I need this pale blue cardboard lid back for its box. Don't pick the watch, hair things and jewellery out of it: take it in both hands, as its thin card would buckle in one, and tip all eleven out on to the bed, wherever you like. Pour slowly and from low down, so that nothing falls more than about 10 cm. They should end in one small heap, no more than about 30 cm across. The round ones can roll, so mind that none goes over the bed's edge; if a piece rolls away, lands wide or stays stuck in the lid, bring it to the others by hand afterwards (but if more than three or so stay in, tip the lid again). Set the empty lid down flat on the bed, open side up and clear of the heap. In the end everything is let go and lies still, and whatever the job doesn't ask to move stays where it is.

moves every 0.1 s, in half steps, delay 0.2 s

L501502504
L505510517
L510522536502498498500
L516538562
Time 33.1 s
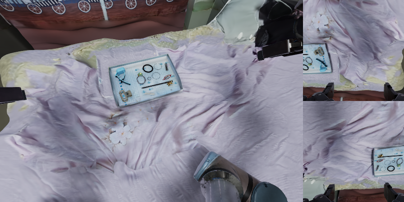C566 R582585321490588547402499481087 L414584286488587548402499478087

L524556585506496499500
L533574605507496497500
L542594623509494497500
L552612633511494496500
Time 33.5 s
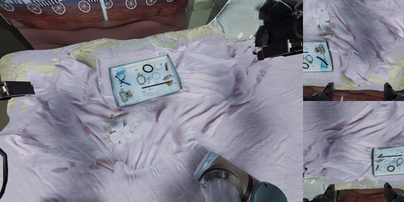C566 R582585321490588547402499481087 L416588292488587549403500477087

L560630638511494496500
L568646637513494494500
L575660631513492494500
L581670621514492492500
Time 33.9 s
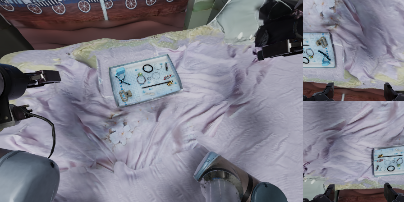C566 R582585321490588547402499481087 L421598306488585552403502475087

L585680606515492493500
L588684590516492491500
L587686570516492491500
L585684551516492491500
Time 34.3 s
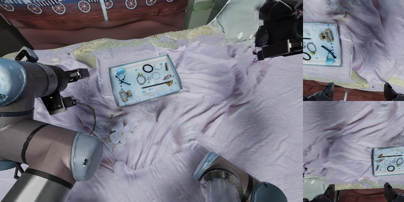C566 R582585321490588547402499481087 L431620323489582556404507472087

L580678530516492489500
L573668511514492488500
L566656495514492488500
L558642482514492488500
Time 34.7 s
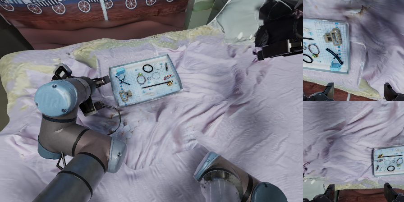C566 R582585321490588547402499481087 L440640330490579561405512470087

L550628470514494488500
L541612462512494488500
L533596459512494488500
L526580458510496488500
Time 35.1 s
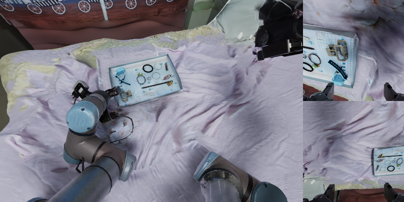C566 R582585321490588547402499481087 L449660329492575566407519468087

L519564459510496490500
L515550462508496491500
L511536469507498493500
L508526477505498495500
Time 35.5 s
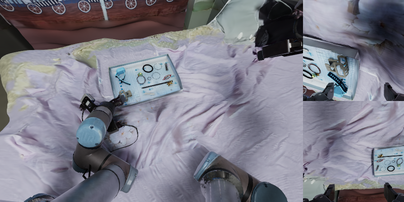C566 R582585321490588547402499481087 L452670324495572569409525467087

L505516485
L502508490
L501504496
hold
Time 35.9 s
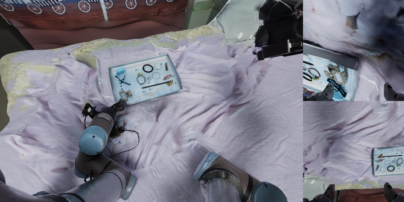C566 R582585321490588547402499481087 L453674321496571571410528467087

hold
R502502502
R504508513
R508518526
R511530544502500500500
R512544561504500503500
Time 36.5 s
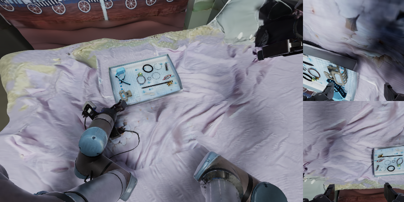C566 R583585322490588547402499481087 L453674321496570571410529467087

R513558577
R513574591506500503500
R508590605507500505500
R503606612507500505500
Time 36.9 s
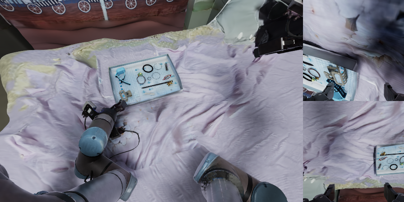C566 R584589327490587548402499481087 L453674321496570571410529467087

R494620617509500506500
R482632617509500506500
R471644613509500508500
R459654607509500508500
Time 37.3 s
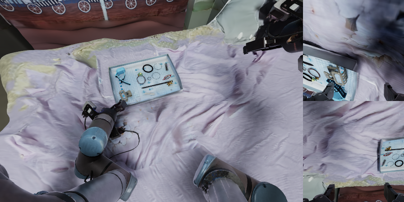C566 R585602342488585551402498481087 L453674321496570571410529467087

R447662596509500510500
R435668582509500510500
R423672568510500510500
R414672550510500510500
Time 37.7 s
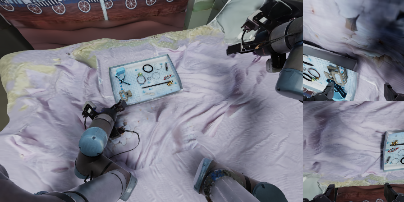C566 R581620355486583554402496481087 L453674321496570571410529467087

R407668533510498512500
R400662515508498512500
R398652501508498512500
R397642486508498512500
